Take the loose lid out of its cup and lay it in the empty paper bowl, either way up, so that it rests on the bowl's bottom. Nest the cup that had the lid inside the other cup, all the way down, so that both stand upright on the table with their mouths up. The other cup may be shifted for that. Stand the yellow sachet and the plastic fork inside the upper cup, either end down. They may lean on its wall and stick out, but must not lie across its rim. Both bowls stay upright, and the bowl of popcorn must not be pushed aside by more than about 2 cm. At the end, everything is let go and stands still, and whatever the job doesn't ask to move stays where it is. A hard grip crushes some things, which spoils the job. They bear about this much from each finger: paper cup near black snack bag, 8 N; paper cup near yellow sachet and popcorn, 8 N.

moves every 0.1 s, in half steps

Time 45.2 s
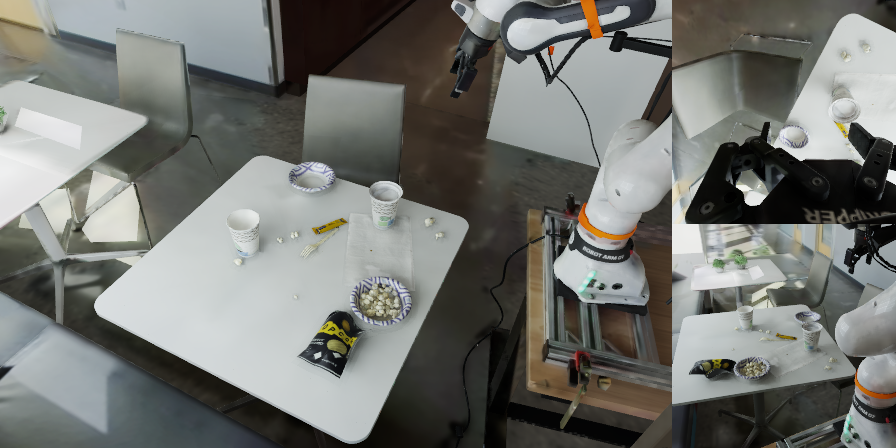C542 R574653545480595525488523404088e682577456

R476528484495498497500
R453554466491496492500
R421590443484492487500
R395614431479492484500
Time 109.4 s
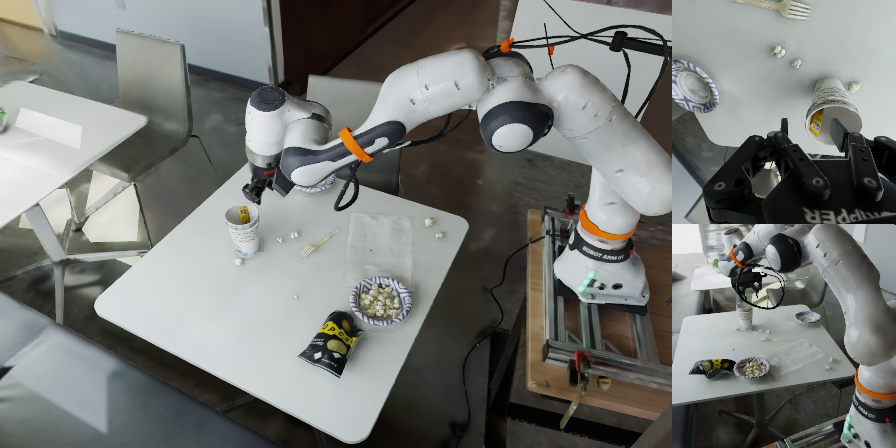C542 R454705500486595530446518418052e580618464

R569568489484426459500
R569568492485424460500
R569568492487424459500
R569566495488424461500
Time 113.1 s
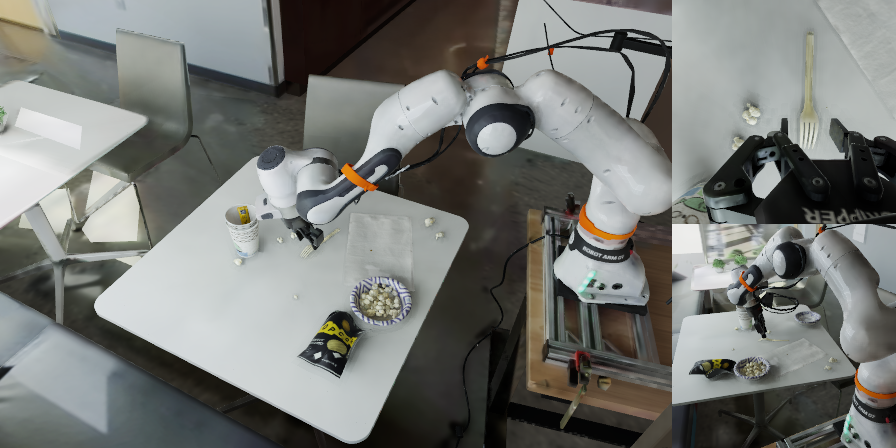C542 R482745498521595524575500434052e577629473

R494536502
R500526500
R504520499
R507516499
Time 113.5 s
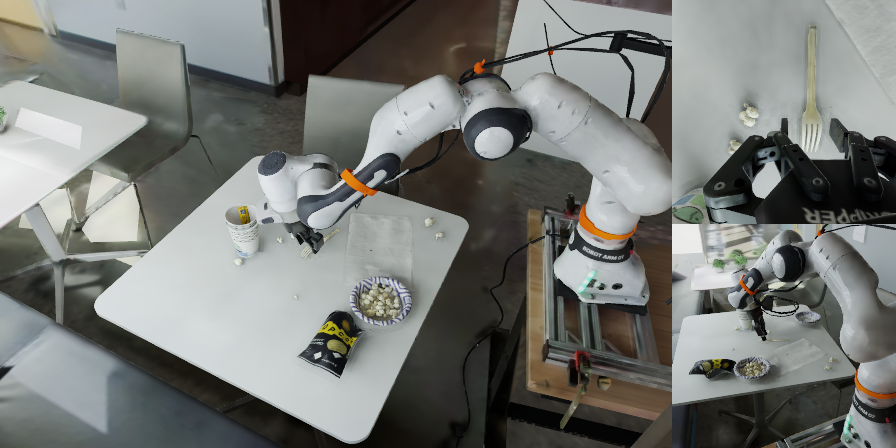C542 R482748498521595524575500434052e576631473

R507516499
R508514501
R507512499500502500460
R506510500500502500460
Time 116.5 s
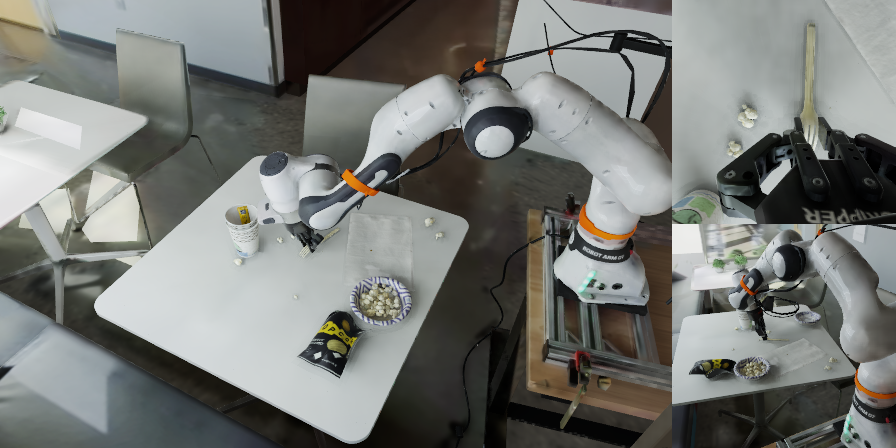C542 R483749498520595523575501434023e576630473

R480350498486516514490
R471318496477526522490
R468304493471532527490
R461308491467536538490
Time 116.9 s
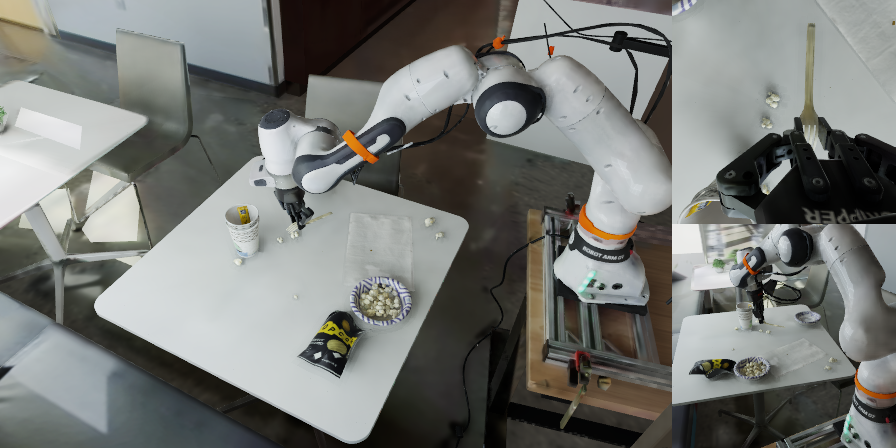C542 R476728499510598514567504426023e581620475

R454318489466540544490
R446338485468544553490
R442356484472546557490
R439376483475546560490
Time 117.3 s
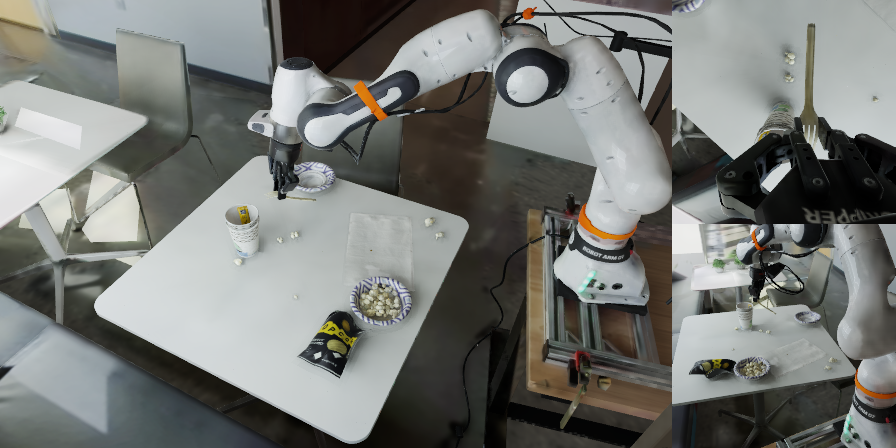C542 R465704499484599499547507412023e589607479

R441388482476546562490
R441396482479546562490
R441398482480544564490
R437402485482544562490
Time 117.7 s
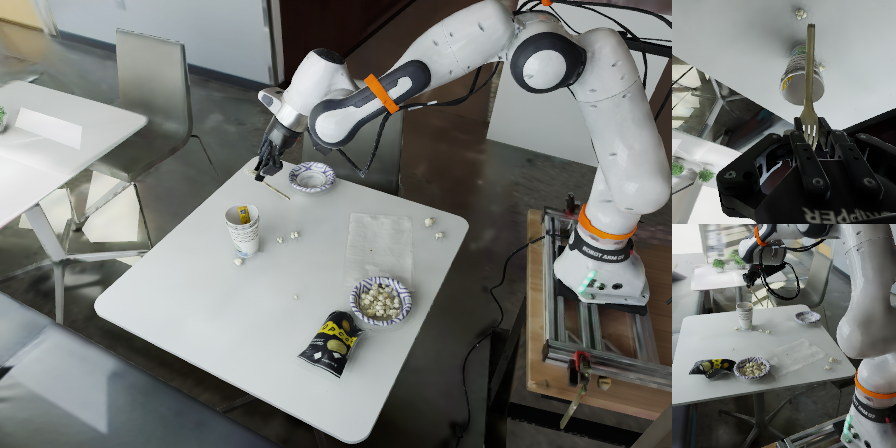C542 R451687499447585498517509402023e594600479

R435406484482544562490
R426432486483544561490
R416458484485542560490
R421502483492532546490
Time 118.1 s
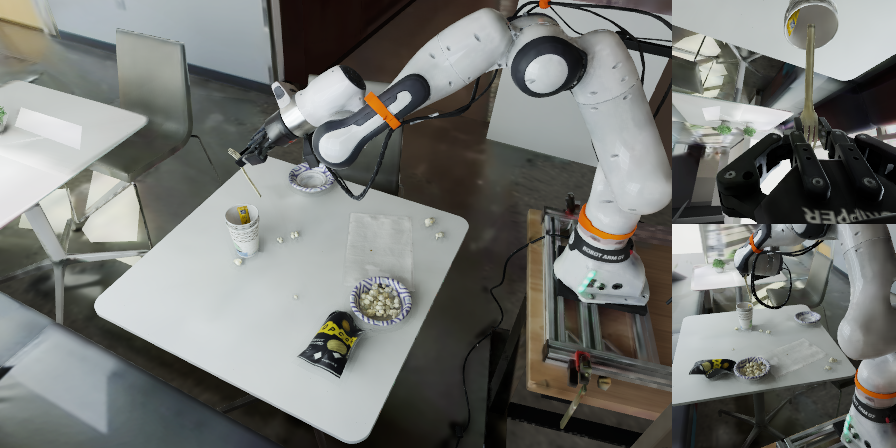C542 R441678499423564508491502400023e593601476

R427538485497522534490
R441534489500510518490
R451514494499504511490
R461492497501500507490
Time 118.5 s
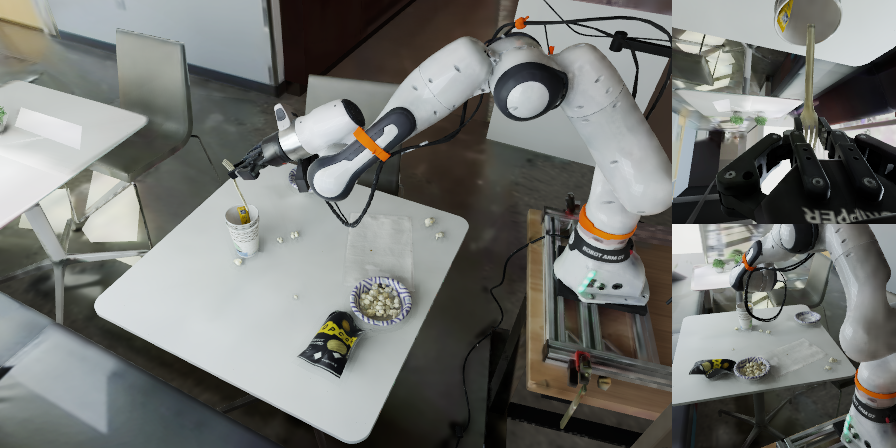C542 R437685498419556514483500401023e586609472

R468478496
R472478492
R475482489
R480490488
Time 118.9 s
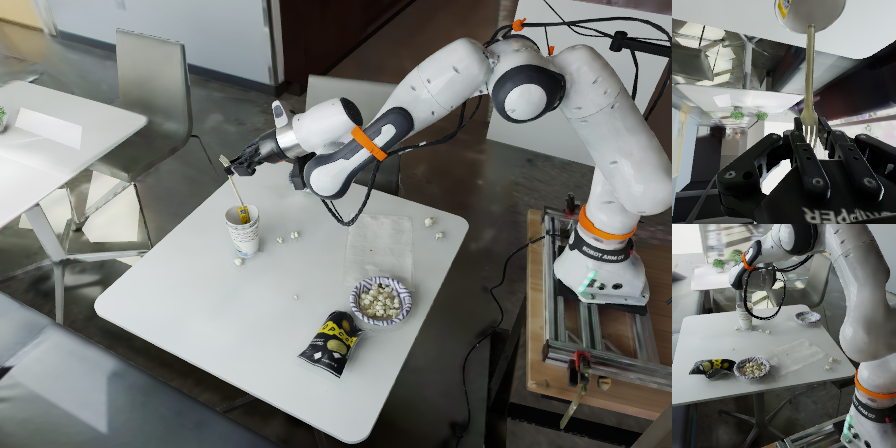C542 R435683499417554514483500401023e585610472

R485498492
R492504496
R497504500
hold
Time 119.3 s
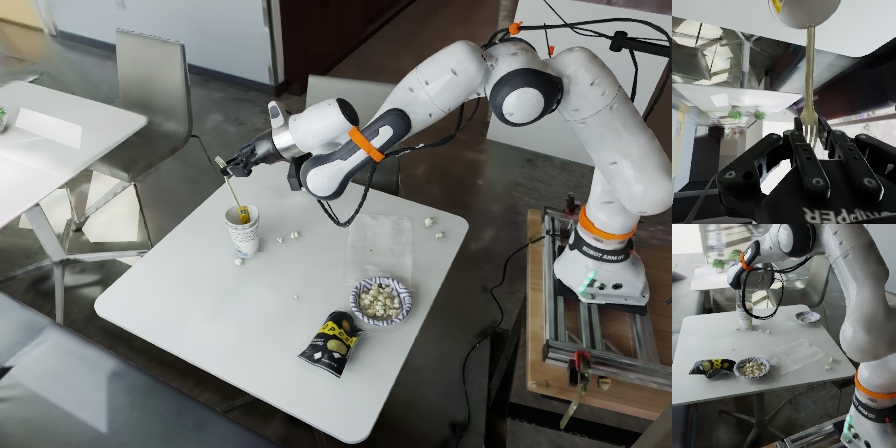C542 R433682497417554514484500401023e585612472

hold
hold
hold
hold
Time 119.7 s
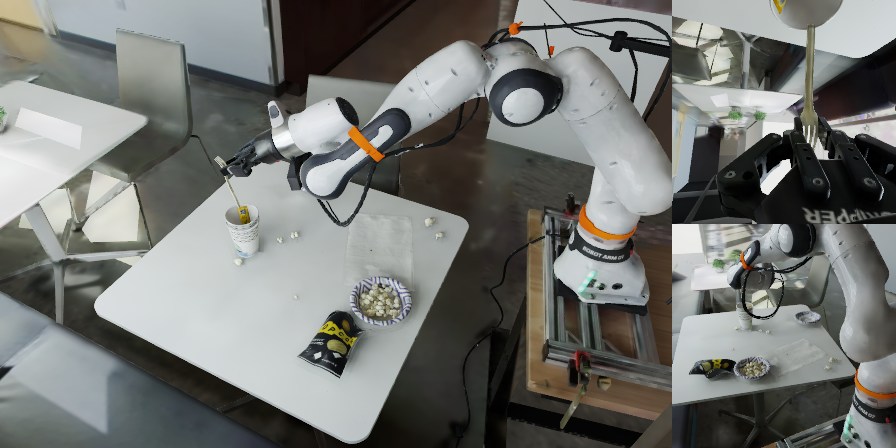C542 R433682498417554514484500401023e584612472

hold
hold
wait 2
R499508498
R496516498
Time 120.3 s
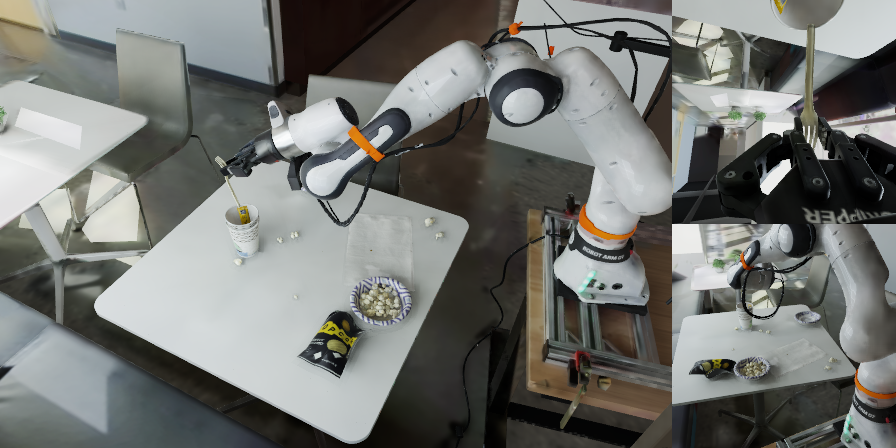C542 R433683498417554514484500401023e584612472

R493530498
R487542497
R487556497
R485562497
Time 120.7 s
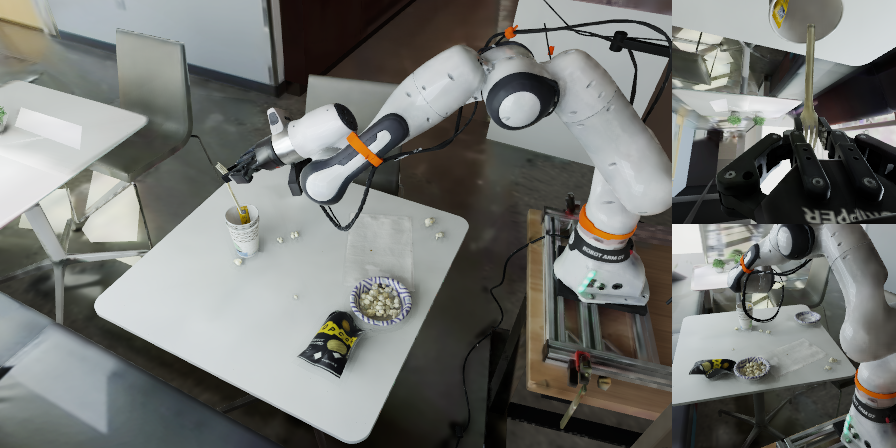C542 R433689497419556513484500401023e583614472

R486562496
R486560496
R485558494501500507490
R486558493501500507490
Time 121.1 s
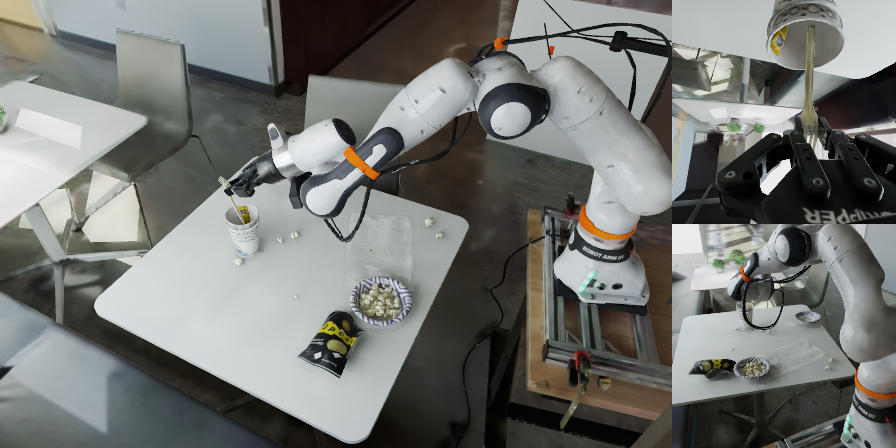C542 R433699497419558513484501401023e580619472

R486558493499500508490
R486556493499500508490
R486552493499500508490
R485546494498500510490
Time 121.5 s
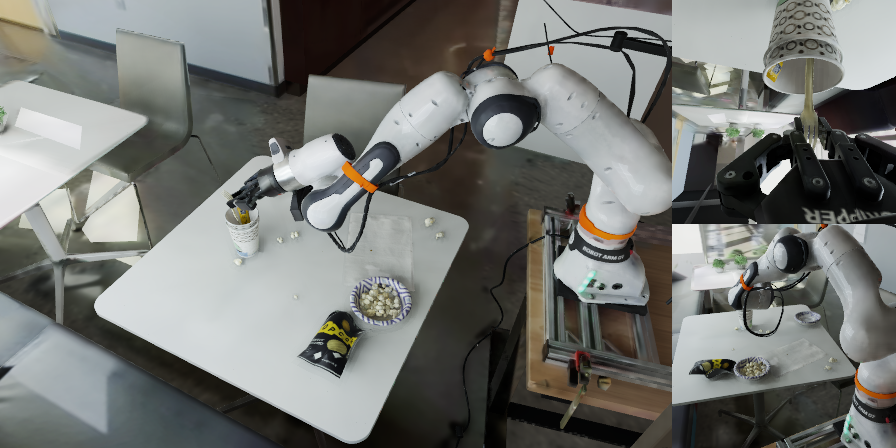C542 R433708496420558514484502401023e578625472

R491536495498500510490
R493526495498500510490
R499518496498502510490
R503510497498502510490
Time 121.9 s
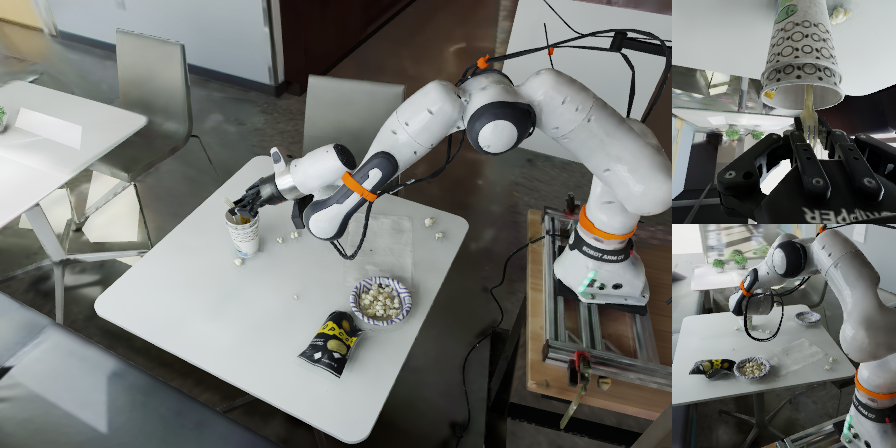C542 R434713495419558514485502401023e577628473

R502504496496500508514
R500500494496500508509
R500498494496500508509
R500498497498500507500
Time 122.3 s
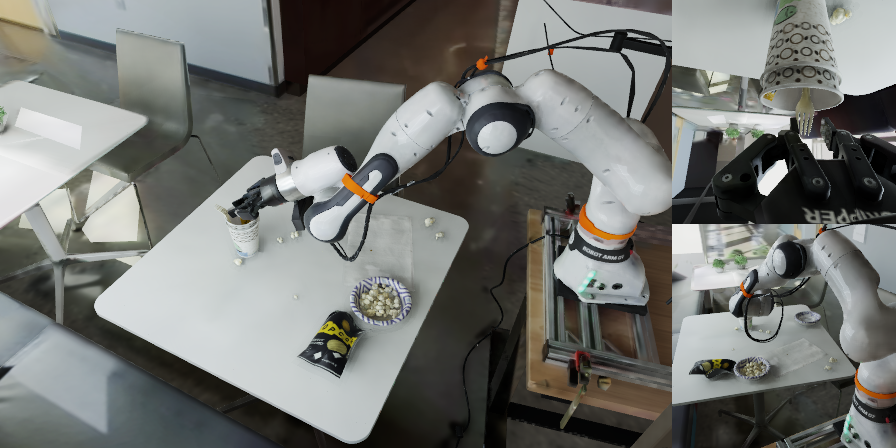C542 R434713495419557514484502401032e577629473

R500500497497500505500
R502500499497500505500
hold
hold
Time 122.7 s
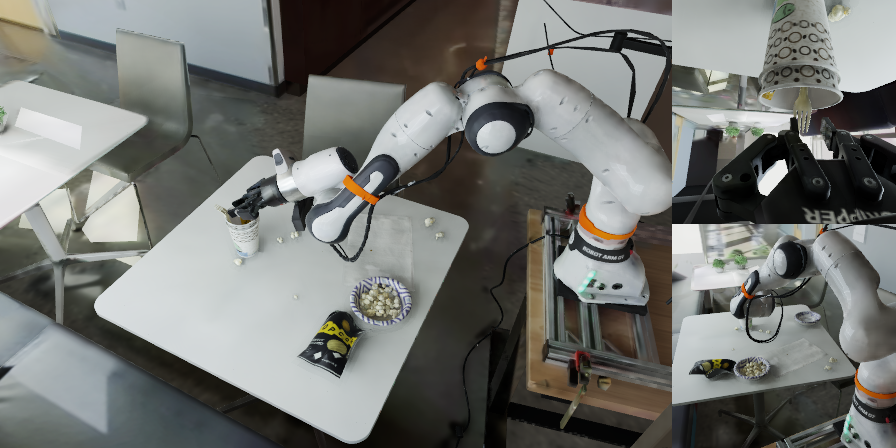C542 R434713495418555513484501401032e577629473

hold
hold
R500498497
hold
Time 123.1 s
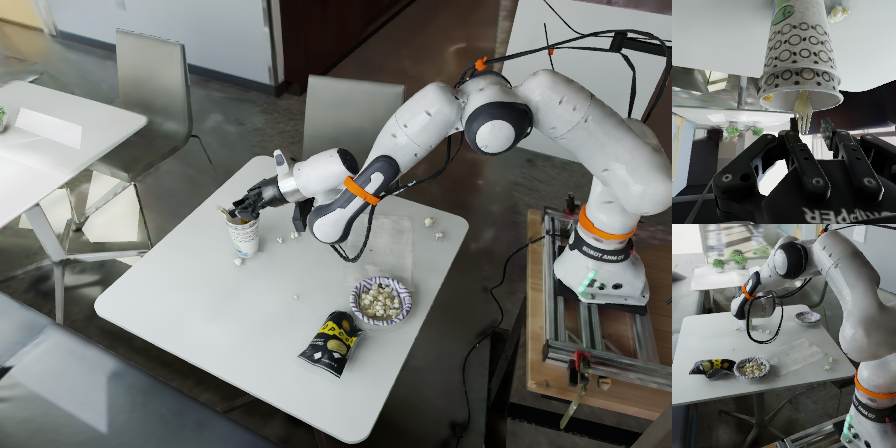C542 R434713495417555513484500401032e577629474

hold
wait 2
R522488495
R543478492
R563462489499500496540
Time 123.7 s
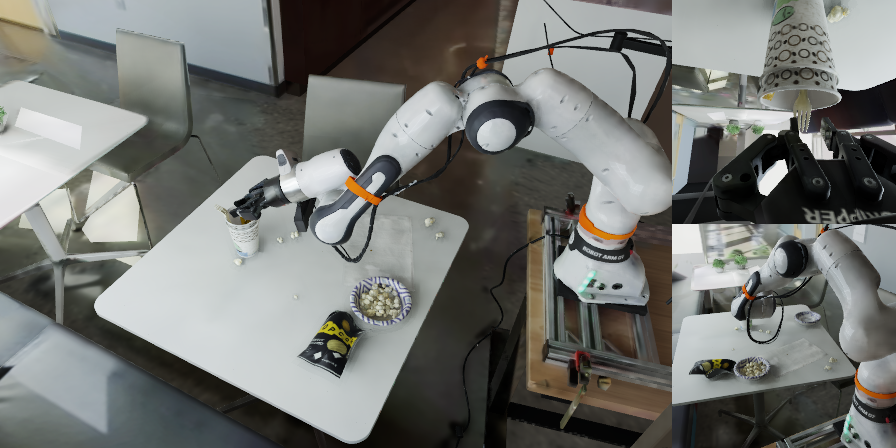C542 R436712495417554513484500401033e578627474

R579450486498500491540
R588430486496500477540
R593416487495500465540
R588418489493500461534
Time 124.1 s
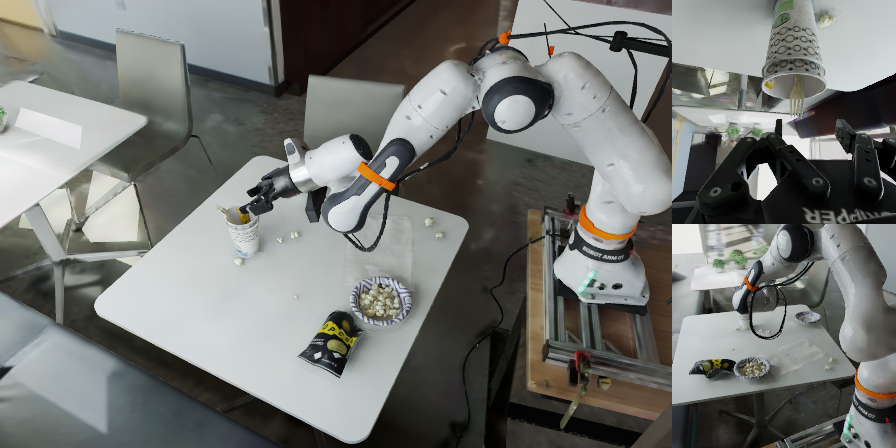C542 R443704493421560512485501401068e583614473

R583424493493502461524
R566452494494504471515
R550480494495504481505
R533500496495504488500
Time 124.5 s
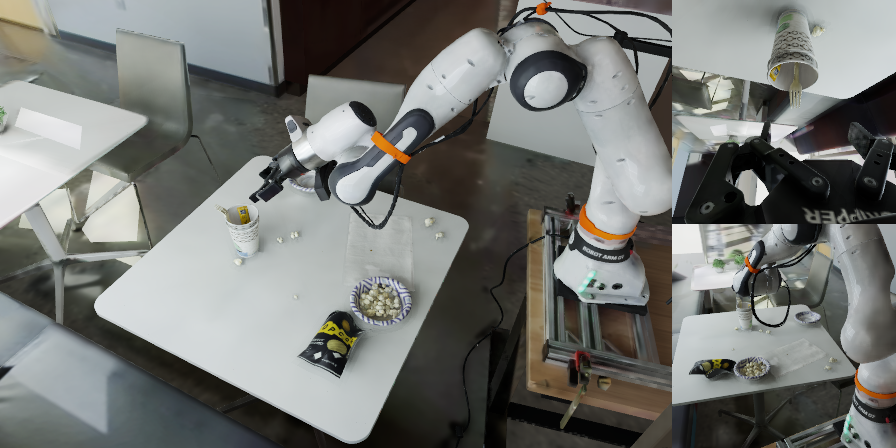C542 R450694492428568511486501401088e591602470

R522512498498504491500
R514510501498504494500
R510504499498502494500
R506498498
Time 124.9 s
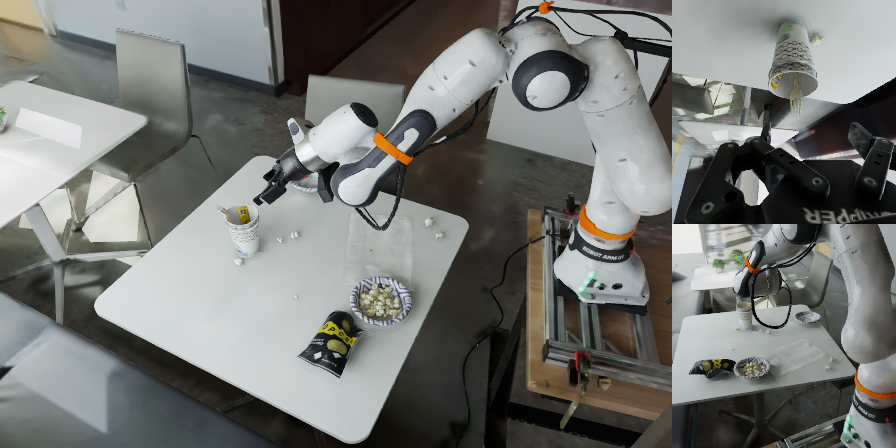C542 R452696492430570511484500401088e592601469

R504496499
R503494500
R501496502
hold
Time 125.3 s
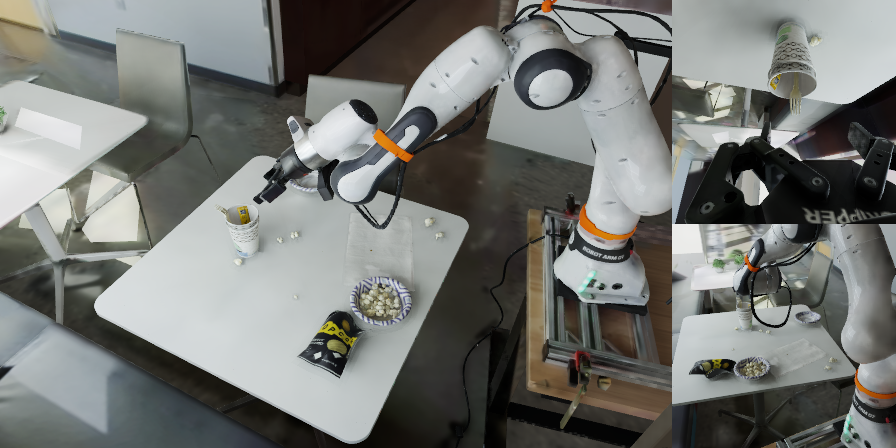C542 R453696492430571511484499401088e592600468

hold
hold
hold
hold
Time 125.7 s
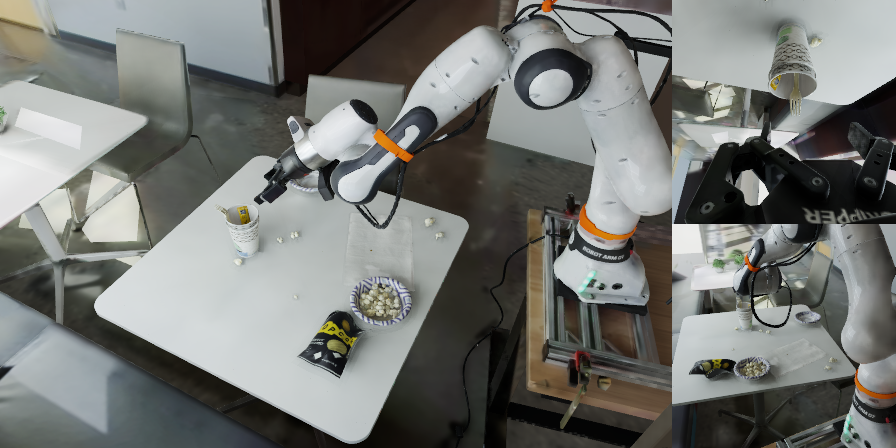C542 R453696492431571511484500401088e592600468

hold
hold
hold
hold
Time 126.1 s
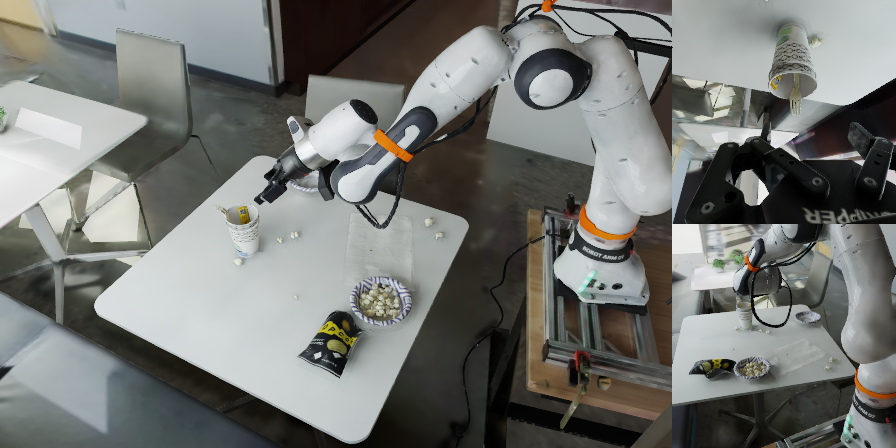C542 R453696492431571511485500401088e592600468

hold
hold
hold
hold
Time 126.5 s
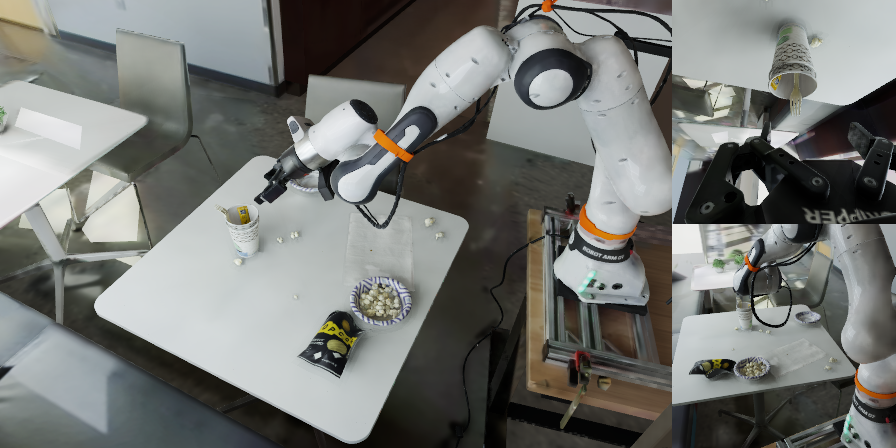C542 R453696492431571511485500401088e592600468

hold
hold
hold
hold
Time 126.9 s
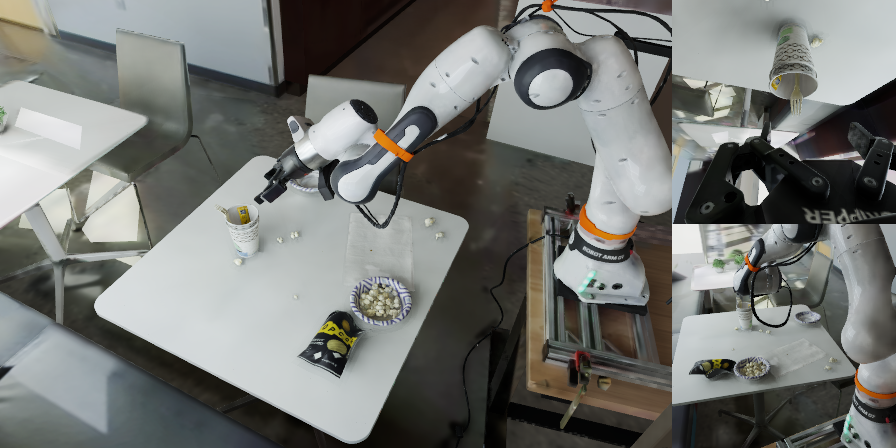C542 R453696492431571511484500401088e592600469

done
